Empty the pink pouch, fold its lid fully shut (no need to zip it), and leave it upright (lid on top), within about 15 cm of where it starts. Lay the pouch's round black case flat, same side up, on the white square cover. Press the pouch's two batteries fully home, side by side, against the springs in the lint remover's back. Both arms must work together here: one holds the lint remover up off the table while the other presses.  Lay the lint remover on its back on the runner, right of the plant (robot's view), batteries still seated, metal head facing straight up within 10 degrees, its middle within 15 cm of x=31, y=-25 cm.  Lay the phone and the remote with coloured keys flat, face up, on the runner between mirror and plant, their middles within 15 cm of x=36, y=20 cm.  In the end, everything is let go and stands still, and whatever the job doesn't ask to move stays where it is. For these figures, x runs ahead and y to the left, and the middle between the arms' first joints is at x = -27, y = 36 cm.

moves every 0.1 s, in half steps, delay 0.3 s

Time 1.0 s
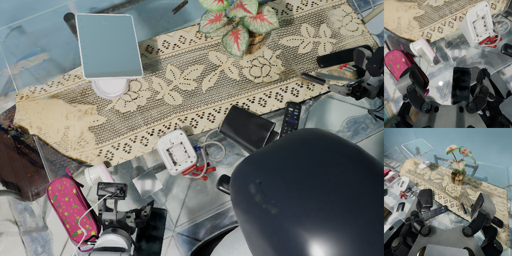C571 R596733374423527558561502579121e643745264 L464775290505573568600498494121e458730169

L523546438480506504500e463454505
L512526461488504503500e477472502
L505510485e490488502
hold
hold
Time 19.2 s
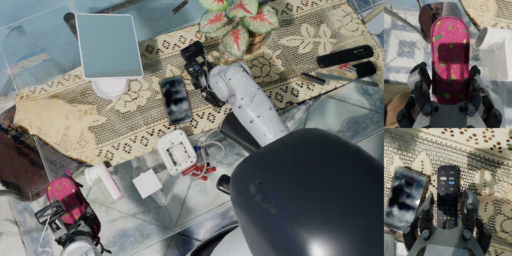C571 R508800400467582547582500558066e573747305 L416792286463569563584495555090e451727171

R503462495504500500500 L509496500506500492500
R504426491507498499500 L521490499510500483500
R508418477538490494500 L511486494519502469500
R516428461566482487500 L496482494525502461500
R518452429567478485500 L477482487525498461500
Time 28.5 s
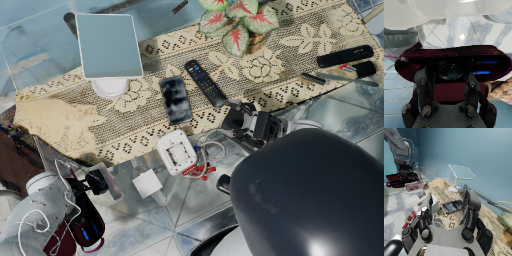C571 R519752348404484523526478594073e633752275 L418798288501600500555499416065e429672241

L581446534501534498490
L604476547503546499490
L620492545501550498490
L618494544498550499490
L620494545498550499490e545488563
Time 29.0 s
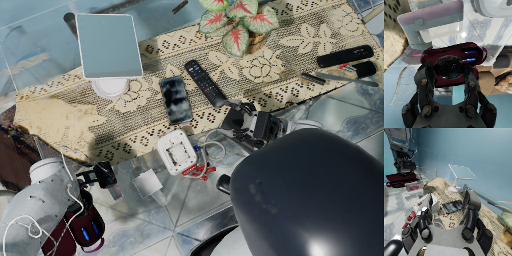C571 R519752348404484523526478594073e633752275 L431781295501600501535501406065e432661241

L621496543501550498490
L610508538501548498490
L603522535498546499490
L563556521498526499490e540536556
L529582509501506498490e527552546
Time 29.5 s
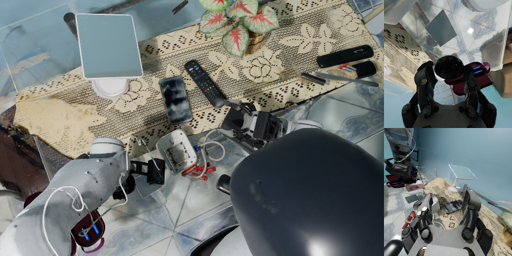C571 R519752348404484523526478594073e633752275 L460780306501600501491501400065e442660255

L502558496
L503520495
hold
hold
hold
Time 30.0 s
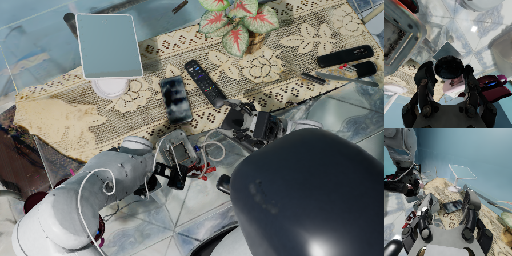C571 R519752348404484523526478594073e633752275 L468792309502600500480501402065e448667264

L500516500
L500532500
L502538496
L501536498
L501526498
L499518497e516504514
L499510497e515498511
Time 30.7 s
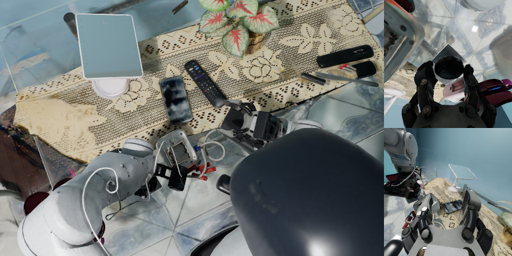C571 R519752348404484523526478594073e633752275 L468798310502600501480501402065e449671266

L496502498
L497500501499500502514
L499500502500500500514
L500500500500500500511
hold
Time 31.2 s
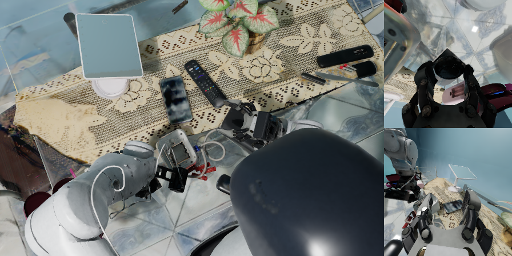C571 R519752348404484523526478594073e633752275 L469800309502600500479501402066e450672268

hold
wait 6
L500466500
L500430500
L485416504502508501500
L472418502502518501500
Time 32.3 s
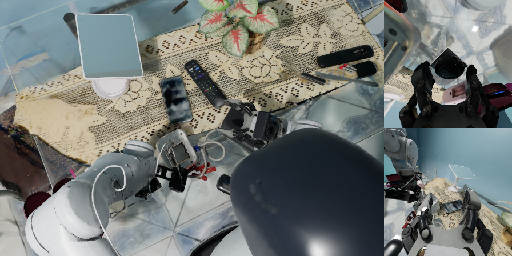C571 R519752348404484523526478594073e633752275 L469798308502600499479500402077e450670266

L447432500504538500500
L426444498504556500500
L414468491502558501496
L412484494504558500500
L409504491504560502490
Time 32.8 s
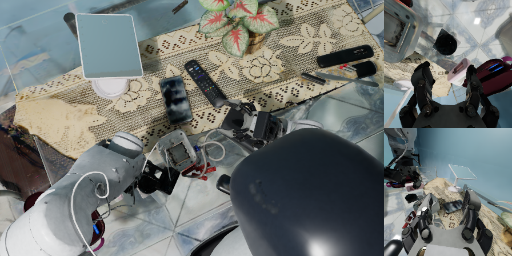C571 R519752348404484523526478594073e633752275 L459780308502600501452502412077e447658259

L409518492504560502492
L445514494502532501495
L478506494
hold
hold
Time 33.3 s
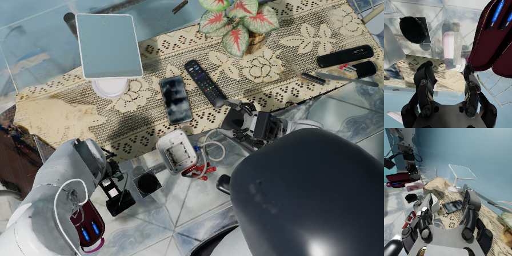C571 R519752348404484523526478594073e633752275 L438780307502600504416504446067e443656255

L504528502498498499500
L505558503496496498500
L504564500
L503558499
L502542501
L503528499
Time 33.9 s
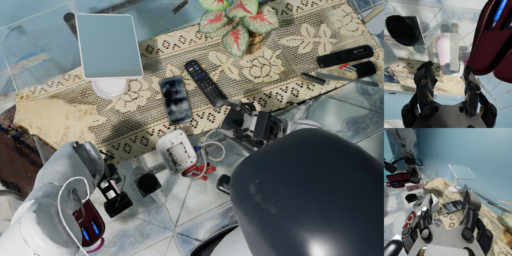C571 R519752348404484523526478594073e633752275 L439789307503600502417504444066e443662257

L501512503
L502504501
L503500504501502498460
L504500502501502498460
L500500500500500500460
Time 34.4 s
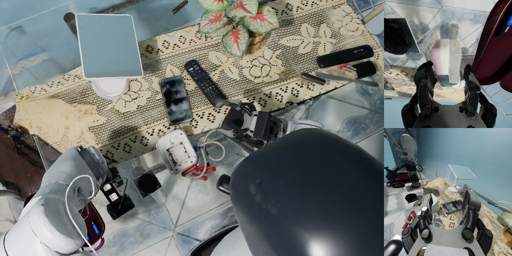C571 R519752348404484523526478594073e633752275 L438795307503600502417503444066e443667260

L500500500500500500460
L500500500500500500460
hold
hold
hold
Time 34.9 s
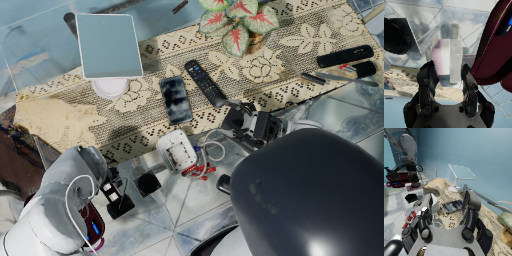C571 R519752348404484523526478594073e634752275 L439795307503600502417504445056e443665258

hold
R502496486466488506500 L502462501
R505492471434474513500 L502424501
R505488469427472514500 L500412504507492494490
R507490470428472513500 L504422500511486490490
R506490468428470513500e540470543 L511438496520476481490
R505494467425468514500e543464553 L514450498526468472490
R503498466426468512500 L516456494528466469490
R503498466428468513500 L517456497528464469490
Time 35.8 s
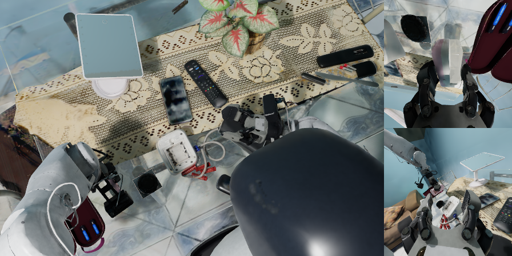C571 R521749340402481509499545589073e637749278 L441777307511599511423516438056e439656248

R498498466428468513500 L518458495528464469490
R494498466426468512500 L518460495530466470490
R487500467426468512500 L516468494528466469490
R482500467426470512500e479516501 L513474495528466469490
R472502465423476508500e480522482 L511478494528464469490
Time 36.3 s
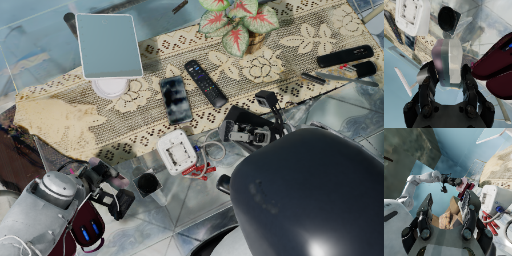C571 R521747331405469497470589534073e642744288 L445767306529586543455551427056e429656225

R463500461420482505500 L513478495529464467490
R450502452420484500500 L513480495529466467490
R439504451419488498500 L514482493526466468490
R430506452418488497500 L514484493526466468490
R423506453418488497500 L514484493528466469490
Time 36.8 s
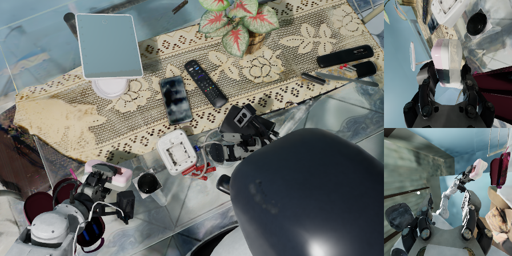C571 R513748322407464504465585460073e638747286 L448760306531561573497577437056e424666205

R417506455418488497500e444538445 L512484493526466468490
R417506455417488499500e437538437 L515484492527466466490
R418504457419490499500 L511494494514480480490
R417506455419488498500 L510508493501496494490
R417504455417488499500
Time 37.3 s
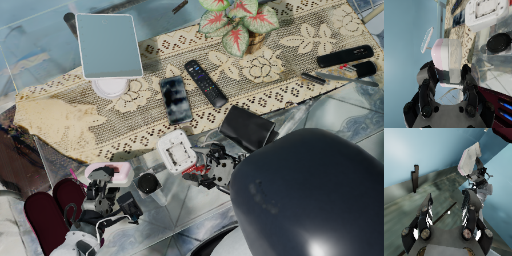C571 R493751311404478518476533409073e627754275 L450754306517530594537586465056e424676195

R417504456417488499500
R450502474454494498500
R486496493488498501500e481502480
hold
hold
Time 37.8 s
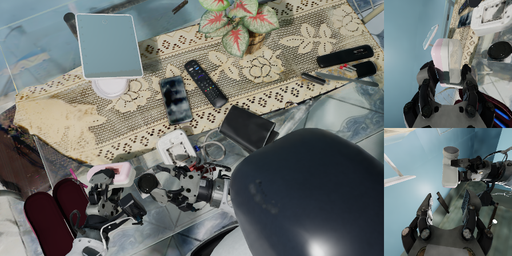C571 R474753301402493518485469406073e612759264 L451755305516530594540585466056e423678195

hold
hold
R464498505
R432496512501500498500
R421488514
R423488514
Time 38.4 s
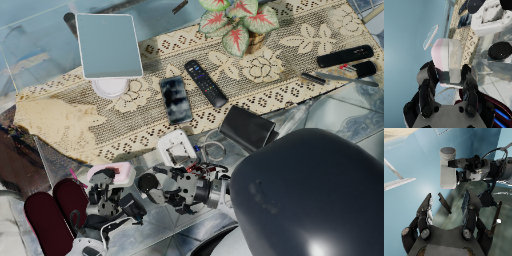C571 R472754301402494518485468406073e607760263 L451755305516530594540585466056e423678195

R439492511
R456492508
R478496505
R493496501
R500498500502500501460
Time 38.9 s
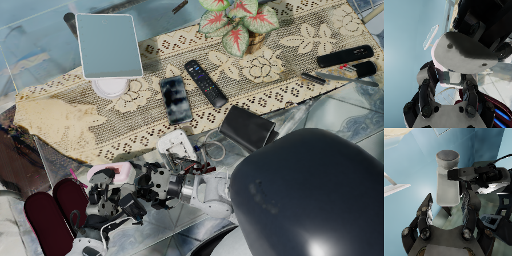C571 R455752304402494518485469406073e593761266 L451755305516530594540585466056e423678195

R500498500502500501460
R500498500500500500460
R498498499500500500460
R500500500500500500460
R500498500500500500460
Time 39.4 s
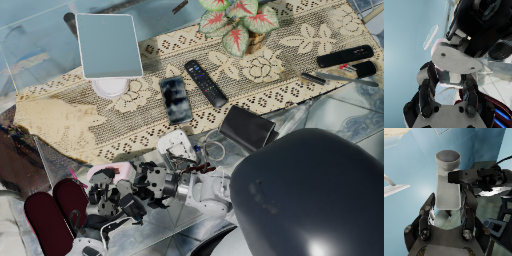C571 R454752305402494518485469406059e591760267 L451755305516530594540585466056e423678195

hold
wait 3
L500500500500500500515
L500500500500500500515
L500500500500500500513
hold
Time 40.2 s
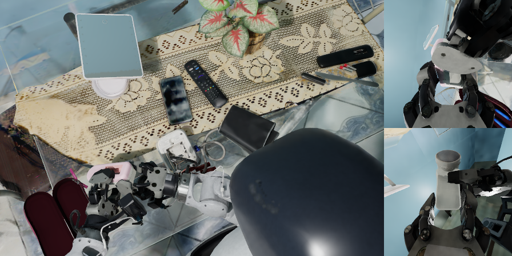C571 R454752305402494518485469406059e591760267 L451755305516530594540585466057e423678195

hold
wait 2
L495490469
L489480438
L479474433499494493500
L471466440502488486500e619596350
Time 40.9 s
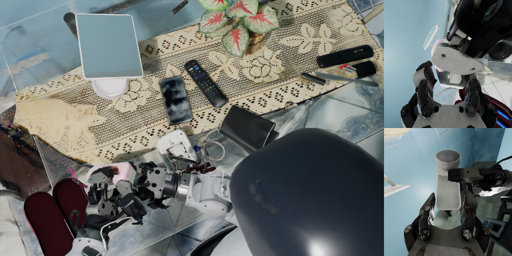C571 R454752305402494518485469406059e591760267 L451755302517531594539585465070e428681188

L455472455498472466500e582540419
L457492464489464448500
R521496508519494502490 L457496469488464446500
R542490515539488503490 L456498471490466447500
R553494523548486501490 L455500474488464446500
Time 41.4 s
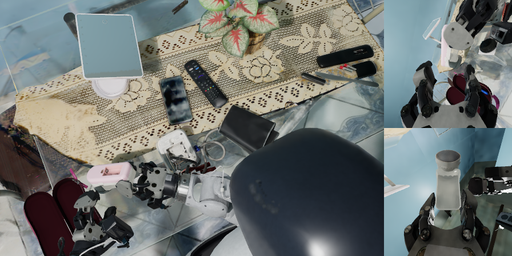C571 R454752305402494518485469406059e593760269 L444751288510532594564571469070e447698158

R555490524548486501490 L456504475486464445500
R555490524548488501490 L465508479488466446500
R553490523547488502490 L468514483490466447500
R553490523546486502490 L473526487477466454494
R553492525547488500490 L475534488465468462494
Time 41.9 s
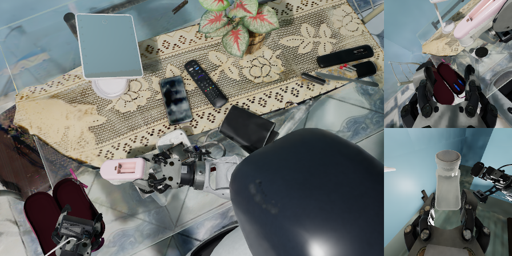C571 R466749308401488502497508400059e603760280 L433752282499542591597524490070e454701153

R532494517529494500490 L486536496456474471485
R510500507509498500490 L491544500447478475488
L499552506443480475482
Re499502493 L498562508442480477487
R502504501e499502493 L501568507441480479482
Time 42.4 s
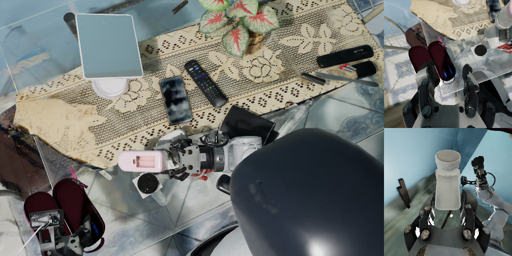C571 R476747312401488490505536407059e612757291 L428762278493572569598490520054e445695163

L496570505440480481488
L493572501438482482482
L496576503439480480487e492464702
L496548503466488488493e503492616
L493518501489500499500
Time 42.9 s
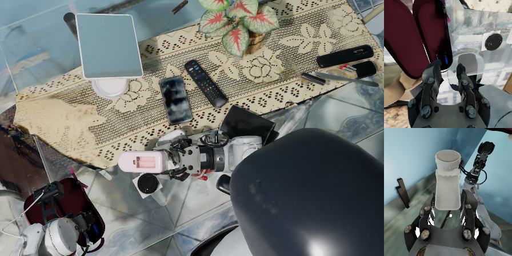C571 R476747312401488490505537407059e612757291 L429779280505598522587486547027e424673199

L497504496
hold
hold
hold
hold
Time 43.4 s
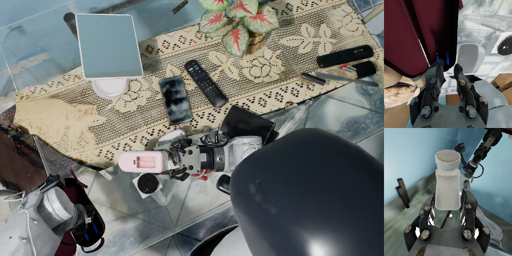C571 R476747312401488490505537407059e612757290 L428785281508599507584489553020e423670220

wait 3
L502530501
L502562501503500499500
L504564497
L502552496
L499538502
L500530500
L500514500
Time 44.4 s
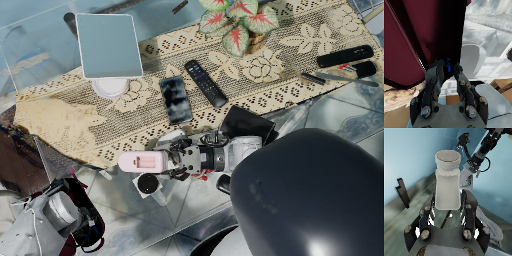C571 R476747312401488490505537407059e612757290 L429796281509599508584488553020e423674224

Le503496512
L500498504500500500480e504494511
L496498503499500502480
L496498503500500500488
L499498502500500500488
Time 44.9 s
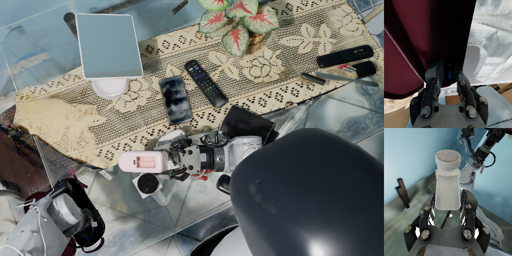C571 R476747312401488490505537407059e612757290 L429800281510599507584488553013e423676227

L499500502500500500488
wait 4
L500460500
L500420500
L499402511504494500490
L504402515507488499490
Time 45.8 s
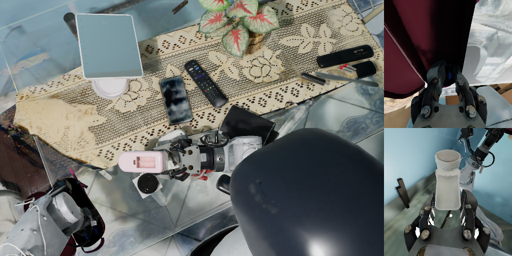C571 R476747312401488490505537407059e612757290 L429797280510599506584488553013e424674225

L510402527516466494490
L513402537525446490490
L518402542528440487490
L521400545528440487490
L521402545527442489490
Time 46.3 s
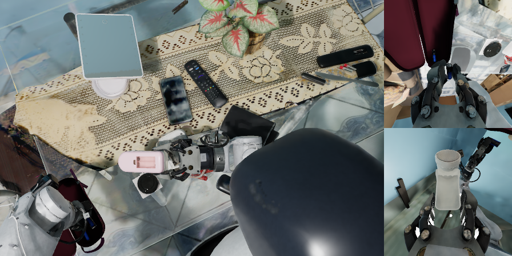C571 R476747312401488490505537407059e612757290 L430773285510598518568480571013e424668210

L519402544527442489490
L525410541527442489490
L531418537527444489490
L552430531504462500490
L565434531481476509490
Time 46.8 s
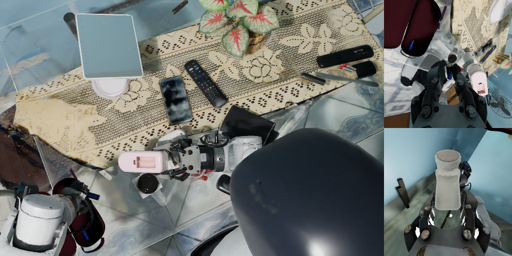C571 R476747312401488490505537407059e612757290 L434749296502589546516455588013e425670196

L583444535466488515490e526352647
L591454532459492516490e566332670
L569480528463494518490e582370651
L548502529473496516490
L523510513485496508490
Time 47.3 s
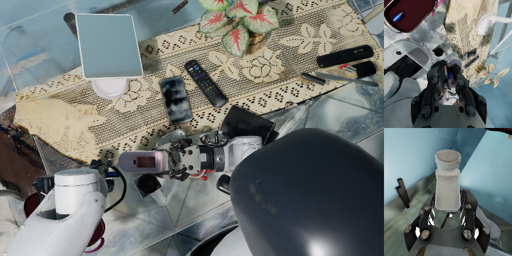C571 R476747312401488490505537407059e612757290 L454735303490595528494471596013e429656211

L504502506
hold
hold
hold
L513518506
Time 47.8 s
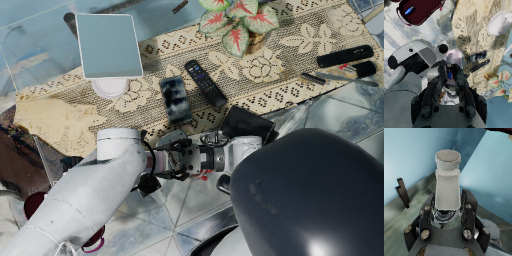C571 R476747312401488490505537407059e612757290 L460735307482597517494482598013e440641232

L526536515
L532538511
L530532507
L526524506
L522520506
L512510503
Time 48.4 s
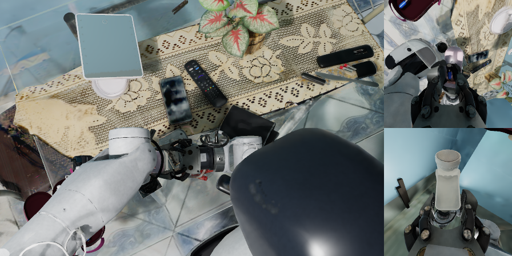C571 R476747312401488490505537407059e612757290 L465742309482597517494482598013e441642237

L504502500
hold
hold
L510498498501502498490
L517494497
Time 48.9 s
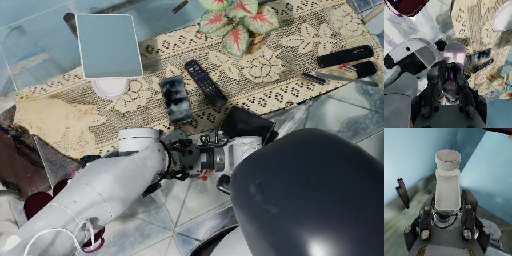C571 R476748312401488490505537407059e612757290 L467744310482597517494482598013e442643240

L521496499500504491490
L520498500501506485490
L514506502500510471490
L512512503502514459490
L511508501500506471490
L510504498499500488490
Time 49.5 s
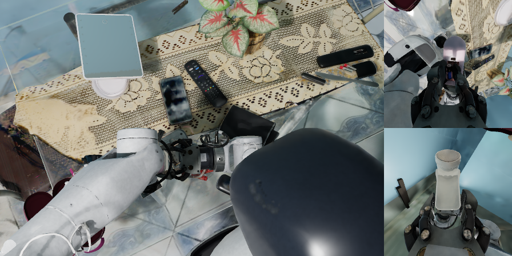C571 R476747312401488490505537407059e612757290 L470744310492598518498482598013e440644238

L510500498
L510500498
L510500498
L510500498
L510500498
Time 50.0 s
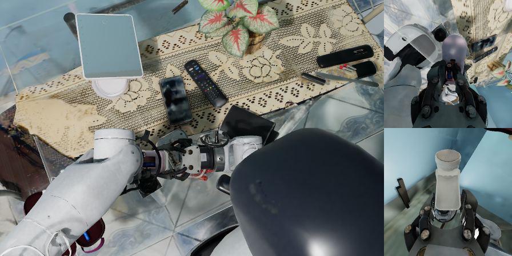C571 R476747312401488490505537407059e612757290 L470745310504598518498482598013e434650234

L510500498
L510500498499502497514
L510500498499502497514
L508500497501500498511
hold
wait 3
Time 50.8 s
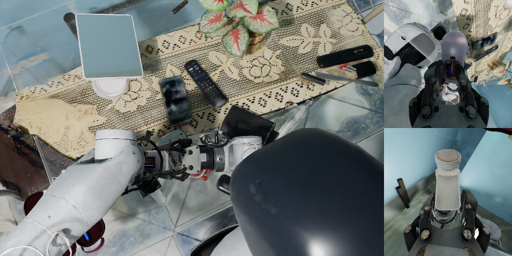C571 R476748312401488490505537407059e612757290 L471745310506598518498482598025e434650233

L489494499507500499500
L478488499515500496500
L478484496522500495500
L482482496528498498500
L494490495516498499500e491504458
L501496494e501494487
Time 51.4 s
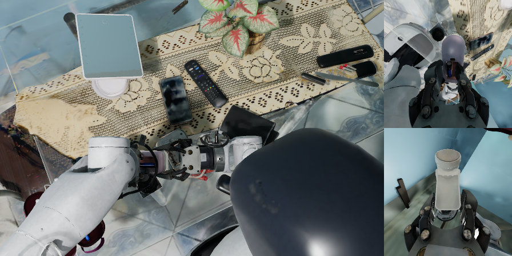C571 R476747312401488490505537407059e612757290 L468743310507596528498472596025e431652228

hold
hold
hold
hold
L500500500500500500474
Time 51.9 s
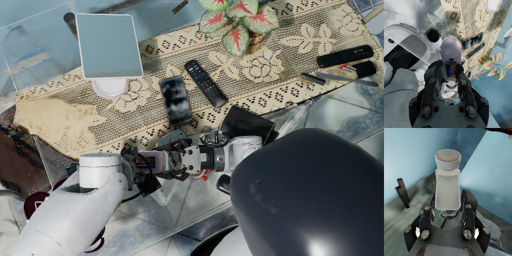C571 R476747312401488490505537407059e612757290 L467741309508593535497465594025e429653221

L500500500500500500474
L500500500500500500487
hold
hold
hold
L509508504501502498500
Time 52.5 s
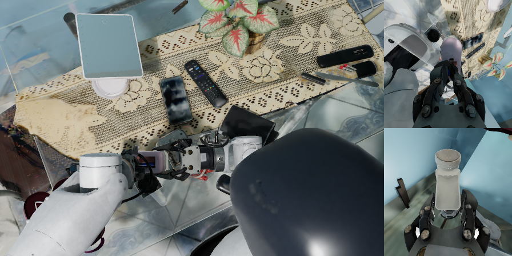C571 R476747312401488490505537407059e612757290 L467741309508593535497465594000e429653221

L518516508500502496500
L518518508
L512516508
L510518507
L510518507
L505512503
L504504500
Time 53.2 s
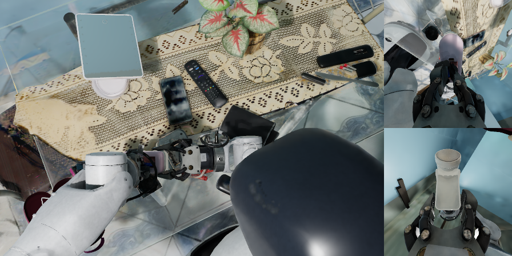C571 R476748312401488490505537407059e612757290 L470745311510593535497465594000e429654224

R501496498 L503502499
R501496498
L503502499
L503502499
L503502499
L503502499
L503502499
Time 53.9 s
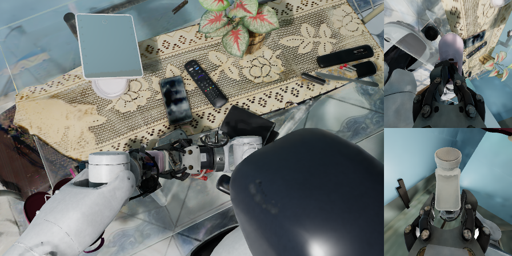C571 R476748312401489490505537407059e612757290 L470746311509593535497465594000e429654226

L503502499
L503504499
L503504499
L492478489
L479452479
R498506504 L449452476510502498514
R497510505 L426466474519506498507
R498508504 L411488467522506495508
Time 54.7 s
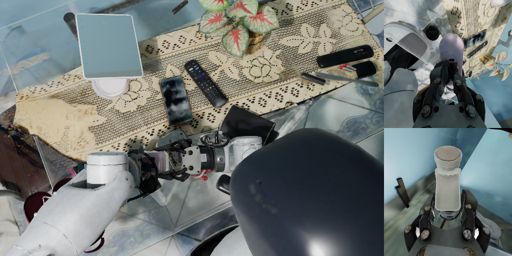C571 R476746311401487489505537407059e612757290 L469742309510594534498466594000e428656219

R499504502 L406496469525508494500e492570379
L405512462526508492510e505578385
L403520461526508492507
L419540460508518502506
L431554459491528514500
